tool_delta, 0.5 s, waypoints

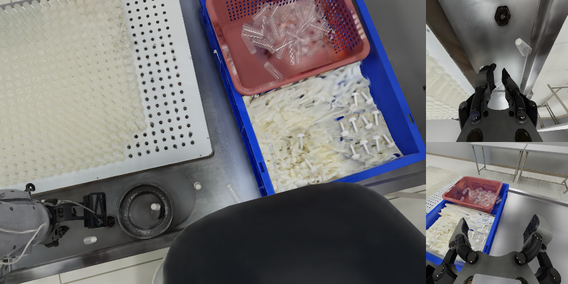R 428 685 263, -54 25 80, 83 -1 56, 121. L -324 885 -19, 0 100 0, 12 0 -99, 12. Camera 936, 0 98 18, 100 0 0

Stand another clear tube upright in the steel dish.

L501521485497577511512
